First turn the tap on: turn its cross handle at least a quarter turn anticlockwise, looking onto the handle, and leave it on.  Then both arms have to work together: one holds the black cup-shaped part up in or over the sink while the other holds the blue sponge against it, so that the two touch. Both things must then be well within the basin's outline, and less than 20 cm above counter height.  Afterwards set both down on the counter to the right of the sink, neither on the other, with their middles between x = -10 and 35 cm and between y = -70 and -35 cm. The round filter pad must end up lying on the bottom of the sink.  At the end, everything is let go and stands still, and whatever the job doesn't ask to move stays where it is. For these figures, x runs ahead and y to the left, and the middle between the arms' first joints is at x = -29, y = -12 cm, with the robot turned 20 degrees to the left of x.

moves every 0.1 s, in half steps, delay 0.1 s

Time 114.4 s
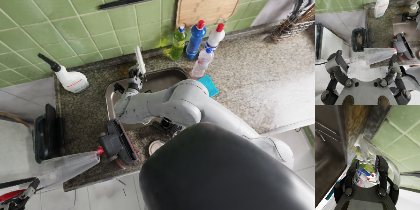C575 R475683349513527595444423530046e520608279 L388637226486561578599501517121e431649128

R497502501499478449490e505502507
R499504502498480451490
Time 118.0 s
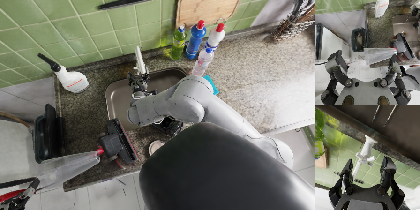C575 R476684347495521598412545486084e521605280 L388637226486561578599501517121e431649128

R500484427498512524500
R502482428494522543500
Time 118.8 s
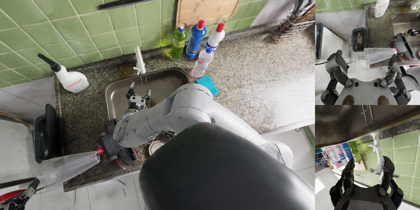C575 R480679320518540590413464534075e521596272 L390637227486564576598499519121e430646127

R532474459482546573500 L613524561471500491500
R543470469479546571500e564428517 L612528558469498490500
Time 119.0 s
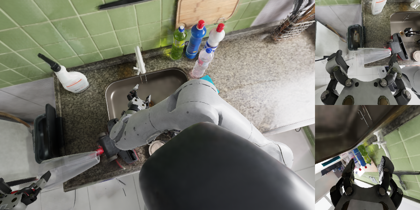C575 R483677314521550584432445549074e526591274 L401639233488571569598496521121e427640129

R557464484474548570504e593416527 L612526558469498490494
R566454493475548569500 L612528558469500490494
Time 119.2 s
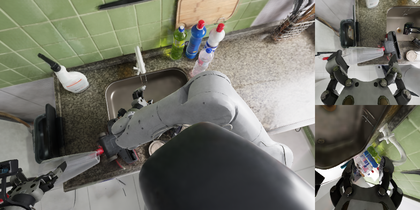C575 R489675312520563575458437565075e534583278 L412641239490578561597494524119e421631133

R579452503471550568508 L609528559471500491494
R586454507466548568506 L607528558471500491500
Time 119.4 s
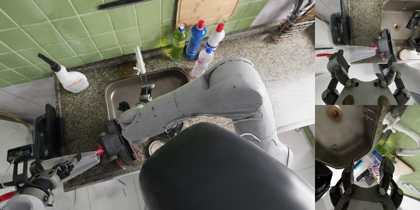C575 R496671311516575565486437576079e549577284 L423644245493584553596492526115e416620140

R592462513467548566508e699476554 L608528556470498488500
R594470512470546561506e703504539 L606530557468494487500
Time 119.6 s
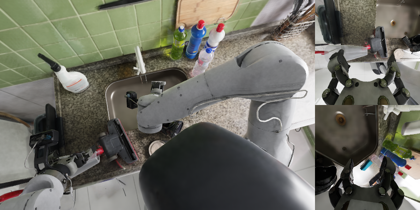C575 R505667312506585553514447583084e568575290 L435646251497590544596490528114e413607150

R601482513476544551507 L606530557467492486500e509378636
R603496509476544546500 L607530558468492484500e525392643
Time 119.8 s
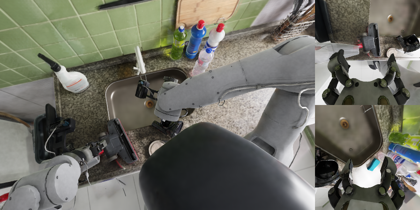C575 R514665313498589546536458583088e587577293 L446649257501594533594487532114e413595163

R609514511479542537505 L602530555466486483495
R610524512483540530500 L605532554464482482495
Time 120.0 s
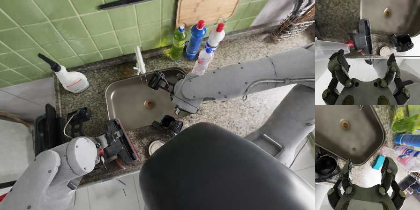C575 R525666315492591540553470579091e605584293 L456651262505598521591486539112e416586178

R611536510484538525500 L611536556464482478495
R610540509486536522500 L614538555464480475500e565472637
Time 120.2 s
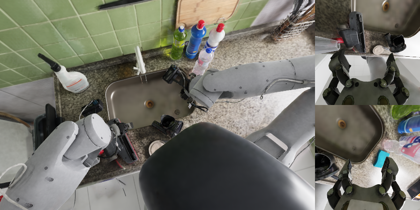C575 R537669317490592537565478572093e620594290 L467654267512599509587485547109e421583193

R610542509486536522500 L612538554459476475500e588468630
R606542507486536522500 L603538553460474477500
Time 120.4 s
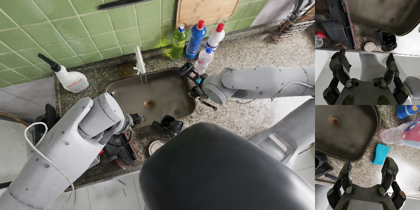C575 R549673318491593535575483564093e632606286 L479658272522597496581484557108e428580206

R603542505485536526505e578490358 L603540553463474479500
R628548513485544526505e562434324 L602544548463476479500e593516603
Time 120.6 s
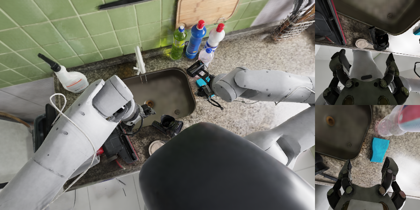C575 R554676318487594532579490561095e638609279 L490660277531594485573486566108e438580217

R614534514490542522500e547444352 L585548536477486487500
R583518512493534517500e531470396 L569554525491494495500
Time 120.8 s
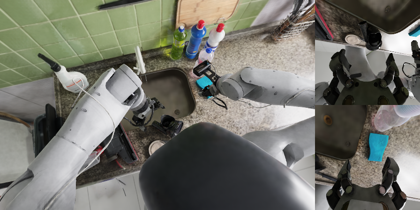C575 R563680319484594529585498553098e642605268 L498664281537591479569489572108e445582225

R542502507499518506500 L542536507e530512528
R510498503 L519514499e519500511
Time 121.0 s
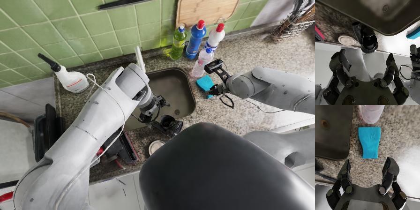C575 R568680320484594530589500546098e644603262 L504669282538590478568489573108e448583228

L501504503
L503504502
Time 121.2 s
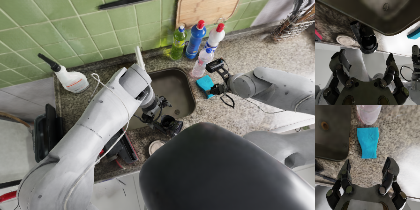C575 R568680320484594530589500546098e644603261 L503668283537590478568489573108e449583229

L505504498
L505504498
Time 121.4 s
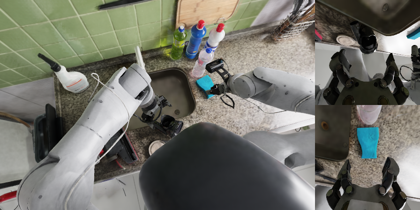C575 R568680320484594530589500546098e644603261 L503669283537590478568489573108e450583229

L505504498
L505504498
hold
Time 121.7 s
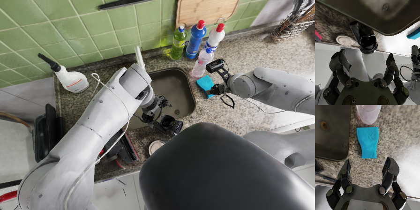C575 R568680320484594530589500546098e644603261 L503669283538590478568489573108e449583229

hold
hold
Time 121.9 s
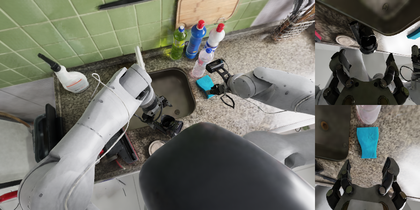C575 R568680320484594530589500546098e644603261 L503669283538590478568489573108e449583229

hold
R499522506 L510524494
R499544511 L520546488
R498556508 L526558482e528504516
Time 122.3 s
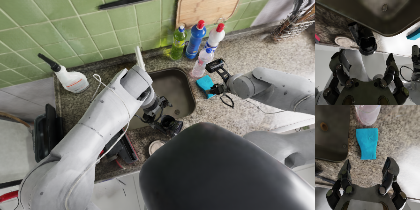C575 R568684321484594531589500546098e644604263 L505673282538590479567489573108e450584230

R498558508 L526558482e539498517
R496554507 L515558486
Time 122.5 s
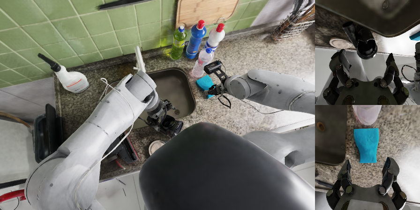C575 R568689322484594531589500546098e643606266 L509679281539590478568488573108e453585232

R497550505 L517554486
R499538502 L514542487e527504513
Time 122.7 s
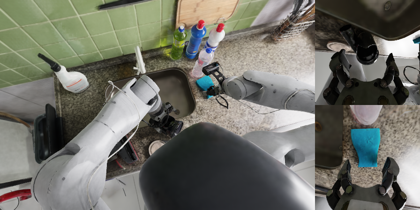C575 R567694323484594531589500546098e643607269 L511684280538590479568488573108e455585233

R501530498 L509532489e530496508
R500518500498498499460 L497514496499500502460
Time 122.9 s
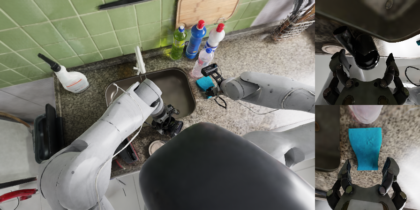C575 R567697323484594531589500546098e642608270 L513688278539590478568489573108e457586234

R500508500498498499460 L497504498499500502460
R498502499500500500460e496492503 L496500500501500503460
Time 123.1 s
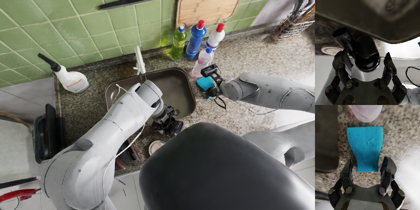C575 R567698323484594530589500546067e642608270 L513688278539590478568489573076e458586235

R498502499500500500479e496492503 L497500501501500503474
R501502498500498500482 L497500501500500500479
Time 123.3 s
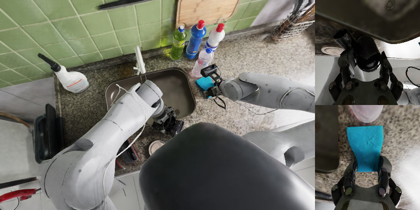C575 R567698323484594530589500546064e642608271 L513688278538590478568489573072e459586235

R500500500500500500482 L496500500500500500479
R502500501500500500482 L497500501500500500479
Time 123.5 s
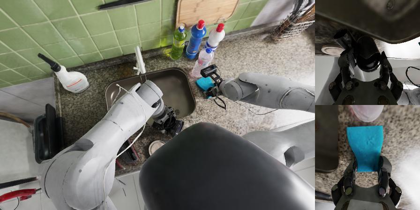C575 R567698323484594530589500546064e642608271 L513688278538590478568489572071e459586235

R502474497 L492474507
R504450493 L487450511
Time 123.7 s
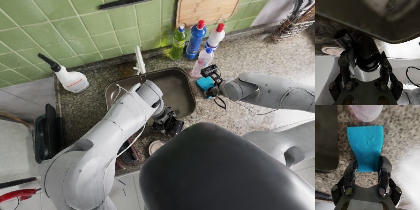C575 R567697322484594529588501547064e642607269 L512687277538590477568490572071e458585234

R504434497 L486434520
R504432497 L490434517e521462480
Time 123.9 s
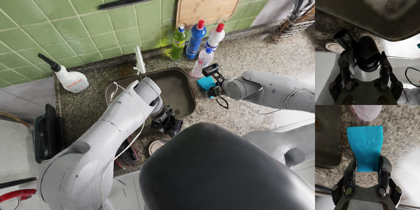C575 R568691321484594529589501547064e643604266 L510681279538590477568490572071e459582232

R502458501 L493458512e521472487
R500484504 L493486508
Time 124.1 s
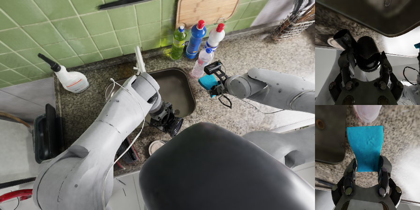C575 R568686321484594530589500546064e643603264 L509676280538590478568489573071e460580231

hold
hold
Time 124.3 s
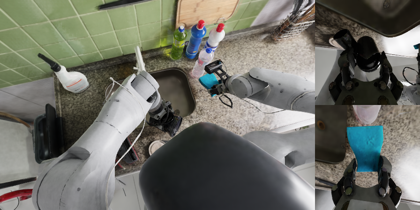C575 R568686321484594530589500546064e643603263 L509676280538590478568489573071e461579231

hold
R471496495503480502490 L486496513523524497490
R442494493504460505490 L471492523542548494490
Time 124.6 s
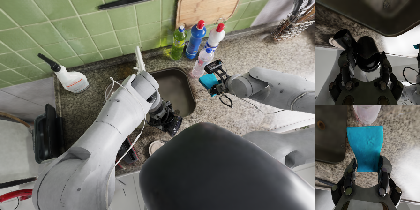C575 R566685321482594531586500551064e643603264 L508676282537591481573484566071e460578229

R429498488503452506490 L463486521548554492490
R428498489505452507490 L463488521549554491490
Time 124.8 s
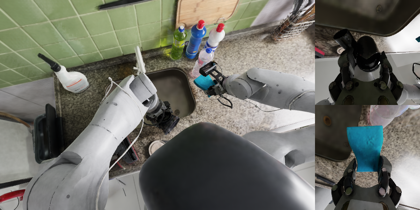C575 R559684320475593528575501566064e643605267 L505675285537593490584471546071e456577227

R428498489505452507490 L463490521551554492490
R428498489505452507490 L463490521550552493490
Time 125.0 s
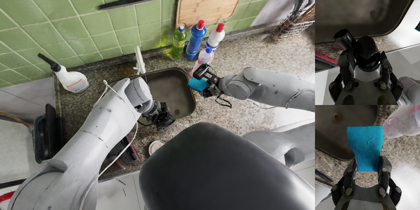C575 R552684319468591525562500578064e642608271 L501674287539592500590462520071e452575223

R426504488505454512490e489534544 L462492522548552492490
R424512487504456514490e486540545 L461496524548552492490
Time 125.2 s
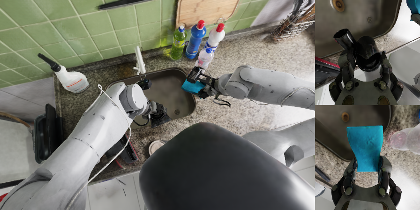C575 R544684318461589521548500588064e641612275 L498673290542590509591458494071e447575220

R425522486503458515490 L462504527548552492490
R420528483503458520490 L462510527547554490490e442536488
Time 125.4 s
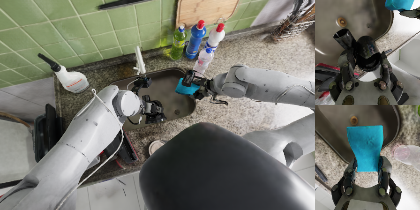C575 R537685317454587516533500594064e640617279 L494672293547587517586460468071e442577218

R419534482502458524490 L463516530547552490490e440548496
R417540481501460526490 L463520534549550491490
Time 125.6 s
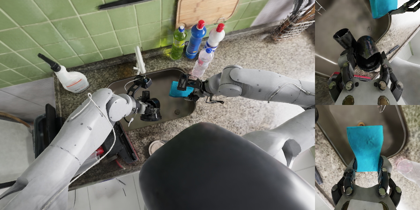C575 R529688315444582510517499598064e638624283 L490673296553582521575465444071e437581218

R419546480499462527490 L464522535549552491490
R419546477497462526490 L465524538547552490490
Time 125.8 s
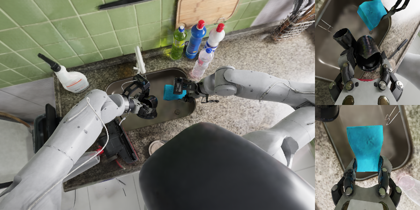C575 R521692314436577503503499600064e635633287 L487675299560576524560476424071e432587218

R434528483497476517490 L464526539547550490490
R443508486496488511490 L466526540550552489490e452618512
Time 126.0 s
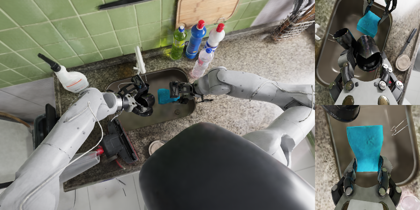C575 R514696312432573496493499600064e632642289 L483678302567570524543490410071e428595220

R455492491499494506490e469562510 L479516525528528491490e471578507
R460488494e468554507 L493506512508508493490e491532504
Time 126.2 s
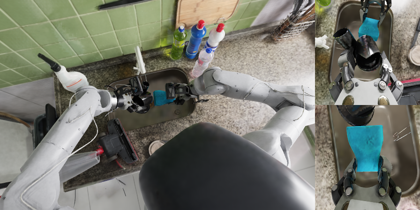C575 R510695311431572494490499600064e629648290 L481680305572566523531499405071e425602221

R468486496 L502498505
R476488498 L503498504
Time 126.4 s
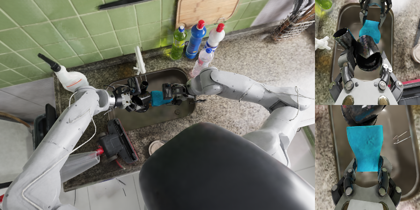C575 R507694310430571493490499600064e627652291 L480680305572565523531499405071e424605221

R479490500
R479492497
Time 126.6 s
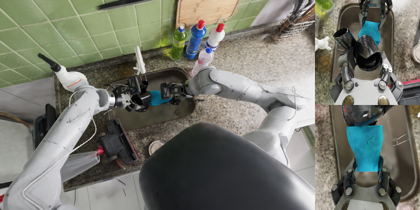C575 R505693311430572494490499600064e625654292 L480680306572565523531499405071e424605221

R486494497
R490494497 L505498498
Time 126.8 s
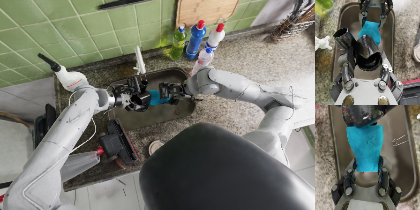C575 R505693311431572494491499600064e624655292 L480680306572565523531500405071e424605221

R491494495 L506498497
R491494495 L508498498
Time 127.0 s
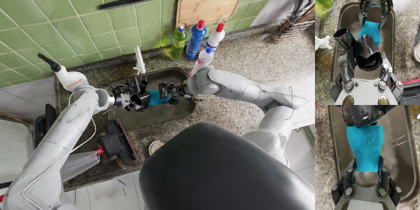C575 R505693311431572494491499600064e624654292 L479680306572565523531500405071e424605221

R493496496 L508498498
R493496496 L508498498
R493494496 L508498498
R493494496 L508498498
R493496496 L508498498
R493496496 L508498498
R493494496 L508498498
R493494496 L508498498
R493494496 L508498498
R493494496 L508498498
R493494496 L508498498
R493494496 L508498498
R493494496 L508498498
R493494496 L508498498
R493494496 L508498498
R530494501499502502490 L508498498
R564494504497504501490 L508498498
R603486509499520486490 L552494497
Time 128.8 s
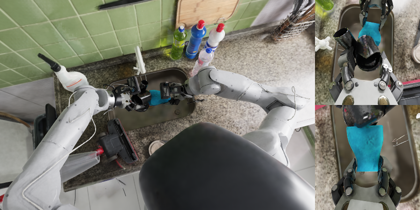C575 R509691311429570493492501600064e629647290 L481680305573565523531499405071e425604221

R625482515498536471490 L595484498
R631474512500538468490 L623478493
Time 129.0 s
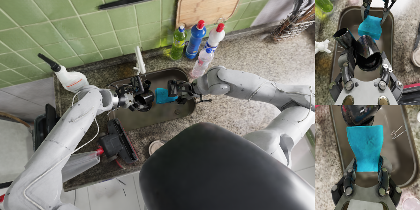C575 R520689311434575500505504600064e635631286 L490678305573564523532499405071e427602223

R636474515501540466490 L619476496502502501490
R638480520500538468490e496312406 L620480494505500498490
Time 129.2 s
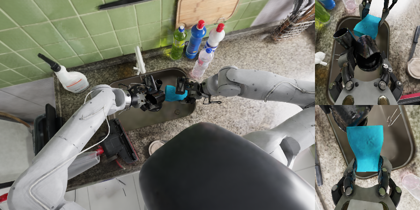C575 R532686312443581508519504598064e638611279 L503676305573564524532499405071e431599225

R635480525500536472490e485352400 L621484492509500496490
R637490529499532477490 L622492486512500491490
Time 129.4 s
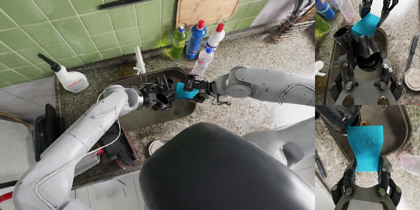C575 R545684314451586513531503595064e638597269 L515675305574562527533502406071e434598228

R634496532499528481490 L621494488516498488490
R633502536498526487490 L623502485518498485490e520538530
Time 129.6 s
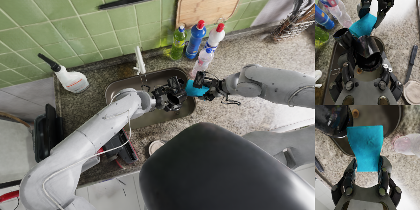C575 R557684316458589517540502592064e636589261 L527674305575558532534507406071e437599231

R632506538499526490490 L627504482520498481490e523550536
R634510539499526490490 L627506482521498480490
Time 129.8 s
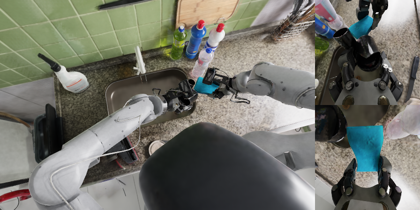C575 R570684320462590519547501588064e636586255 L540674304578550537537512408071e440603234

R632510535498522492490 L625506481522498480490
R632508535498522492490e486478485 L625508481522496480490
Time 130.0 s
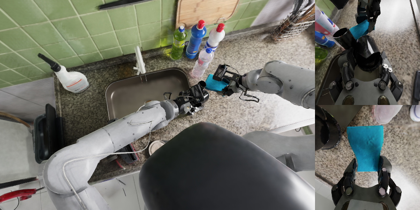C575 R582686323465591521553501585064e635584252 L552674303581541543539518410071e444609238

R633508536496524491490e486482497 L625508481520496481490
R629516531496522491490 L617512483517498482490e584548538
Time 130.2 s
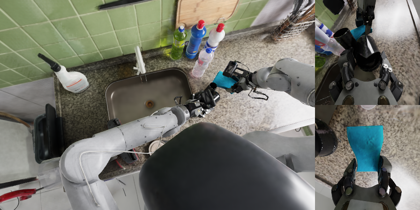C575 R595686327469592522559501580064e634582251 L565675301582532547542522412071e451614242

R621522529498520492490 L606516491518498485490e588546531
R592538520496512495490 L578536500510498494490
